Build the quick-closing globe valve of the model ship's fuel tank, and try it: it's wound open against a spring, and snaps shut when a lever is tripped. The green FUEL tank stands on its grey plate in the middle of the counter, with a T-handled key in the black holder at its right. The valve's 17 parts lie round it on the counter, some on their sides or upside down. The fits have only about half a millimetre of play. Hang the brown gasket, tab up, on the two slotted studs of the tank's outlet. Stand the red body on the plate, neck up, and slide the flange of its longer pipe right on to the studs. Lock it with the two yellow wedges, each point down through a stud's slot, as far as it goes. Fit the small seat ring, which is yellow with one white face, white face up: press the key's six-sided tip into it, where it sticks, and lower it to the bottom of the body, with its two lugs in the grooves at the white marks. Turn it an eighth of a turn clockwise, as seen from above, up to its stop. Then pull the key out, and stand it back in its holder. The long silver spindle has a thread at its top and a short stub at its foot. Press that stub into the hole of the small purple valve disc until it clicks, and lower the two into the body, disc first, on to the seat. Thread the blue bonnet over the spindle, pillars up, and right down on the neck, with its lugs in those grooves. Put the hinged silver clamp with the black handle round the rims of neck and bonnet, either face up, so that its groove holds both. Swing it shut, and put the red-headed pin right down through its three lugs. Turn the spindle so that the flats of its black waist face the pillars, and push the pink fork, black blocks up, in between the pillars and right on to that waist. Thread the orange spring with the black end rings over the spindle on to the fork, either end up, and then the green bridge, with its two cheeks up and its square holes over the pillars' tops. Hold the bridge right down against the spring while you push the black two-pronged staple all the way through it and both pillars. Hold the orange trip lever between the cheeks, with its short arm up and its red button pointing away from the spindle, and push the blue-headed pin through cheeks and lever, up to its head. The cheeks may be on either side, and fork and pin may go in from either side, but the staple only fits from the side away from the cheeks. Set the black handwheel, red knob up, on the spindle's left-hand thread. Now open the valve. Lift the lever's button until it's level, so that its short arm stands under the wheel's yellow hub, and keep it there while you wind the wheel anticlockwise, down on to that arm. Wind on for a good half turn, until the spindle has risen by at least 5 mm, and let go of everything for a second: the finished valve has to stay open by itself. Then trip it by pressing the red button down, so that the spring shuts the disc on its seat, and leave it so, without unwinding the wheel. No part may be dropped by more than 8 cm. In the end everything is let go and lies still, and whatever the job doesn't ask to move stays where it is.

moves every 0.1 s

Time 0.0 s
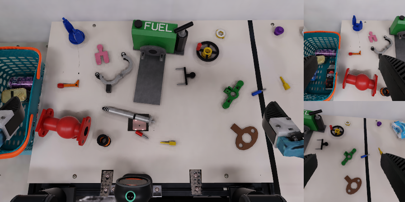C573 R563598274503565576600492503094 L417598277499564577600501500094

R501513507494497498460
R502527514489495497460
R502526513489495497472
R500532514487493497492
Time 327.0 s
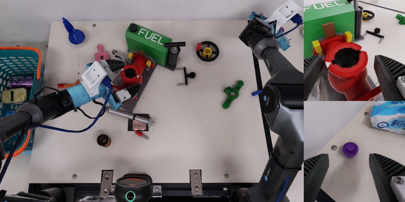C573 R606668363565560546558499419059 L478659318575541551556500417079

L504503507
L502502506
L501501505
L501501505
L501501505
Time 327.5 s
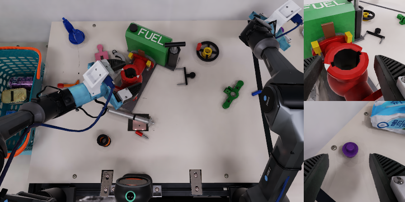C573 R606668363565560546558499419059 L478660318575541551556500417079

L500501505
L500500503
hold
hold
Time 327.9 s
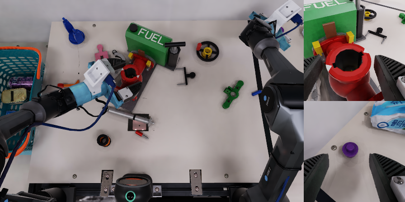C573 R606668363565560546558499419059 L478660319574542552557501418079

L500500501500500500460
L500499501500500500460
L500500500500500500460
L499500501500499500460
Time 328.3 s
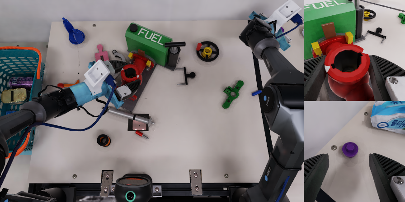C573 R606668363565560546558499419059 L479660319575542552556501417060

L499500501500500500460
L499500501500499500460
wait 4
L501500501
L503500501500497500490
L505500502500496500490
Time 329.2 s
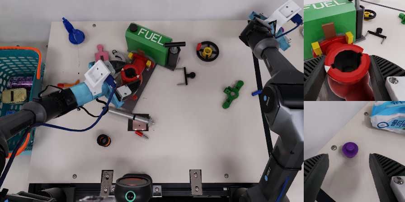C573 R606668363565560546558499419059 L479660319574542553557501418060

L507500502500496500490
L508499502499496500490
L510499502499496500490
L510499502499496499490
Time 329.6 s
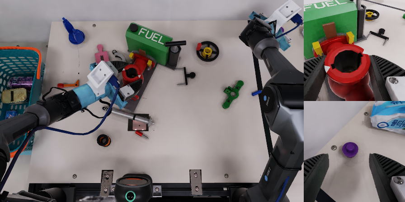C573 R606668363565560546558499419059 L480660319571543556561502421060

L510499503500496499490
L511499503500496499490
L511499503500496499490
L511499504499497499490
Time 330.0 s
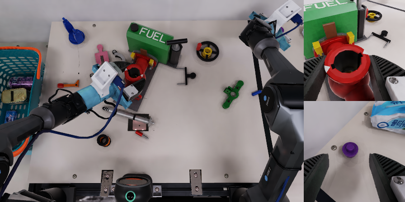C573 R606668363565560546558499419059 L482660319569542559564502424060

L511499504499497499490
L511499504499497499490
L512499504500497499490
L512499505500496498490
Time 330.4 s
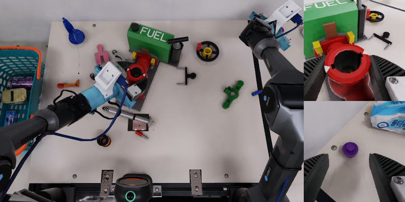C573 R606668363565560546558499419059 L483660320566543561567502426060

L512498505500496498490
L509498504
L507499504
L506499504
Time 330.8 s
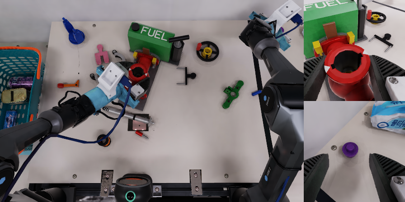C573 R606668363565560546558499419059 L485660320564543563569502428060

L506498503
L506498503
L506499503
L506499503
L506499503
L506499503
L506499503
L506498503
L506499503
L506499503
L507499504
L509498505500498498490
L511498506500497498490
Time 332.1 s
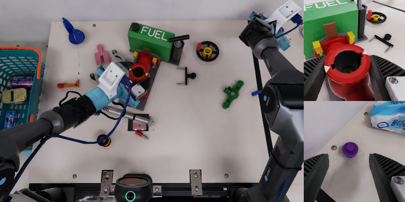C573 R606668363565560546558499419059 L485660320564543564570502429060

L512498506500497498490
L512498507500496498490
L513498507500496498490
L513498508500496498490
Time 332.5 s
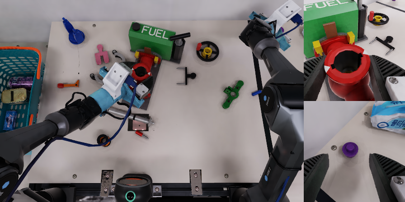C573 R606668363565560546558499419059 L487660321561543567573502432060

L513498508500496498490
L513498509500496498490
L512498509500497498490
L512498509500497498490
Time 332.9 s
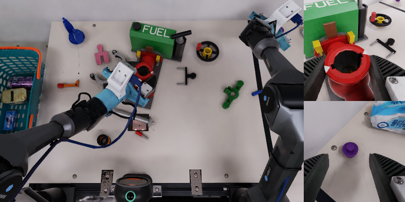C573 R606668363565560546558499419059 L489660321558544569576502435060

L512498509501496498490
L513497510501496498490
L513497510501496498490
L512498510501496498490
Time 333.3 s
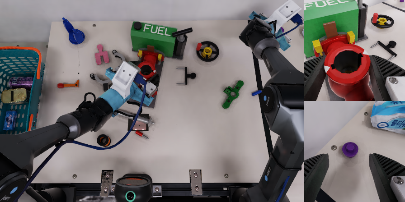C573 R606668363565560546558499419059 L491660322554544571579502439060

L512497511501496498490
L512497511501496497490
L512497511501496498490
L509497510502498498490
